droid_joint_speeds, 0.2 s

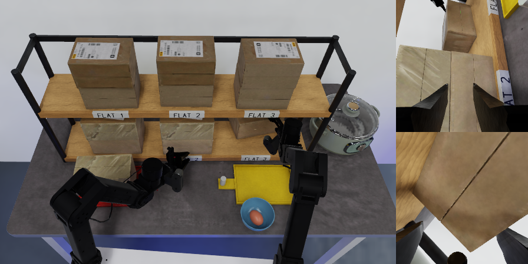R joints -6 119 71 30 -3 -130, 584 -369 103, 93 -7 -35, 32 61 73, 89. L joints -37 97 38 49 3 82, 371 13 133, 74 -64 -21, -29 -1 -96, 30. Camera -246 -16 1084, 61 -1 -79, 2 -100 2

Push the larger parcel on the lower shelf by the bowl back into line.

[-0.06, -0.12, -0.12, -0.08, -0.21, 0.09, 0.03, 0.00, 0.00, 0.00, 0.00, 0.00, 0.00, 0.67]
